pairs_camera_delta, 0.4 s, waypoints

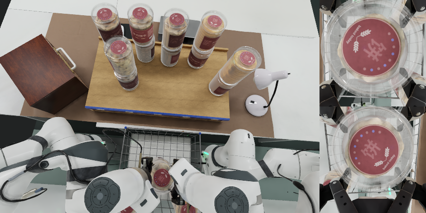R 46 289 628, -30 26 92, 8 -95 30, 84. L -32 281 624, 24 30 92, -7 95 -29, 84. Camera 970, 4 -27 -96

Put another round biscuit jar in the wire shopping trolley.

R: position x=-28 y=+133 z=+47 rotation rx=+1.8 ry=-6.8 rz=+1.5 grip=-9 | L: position x=+5 y=+135 z=+51 rotation rx=+0.7 ry=+5.3 rz=-1.6 grip=-9
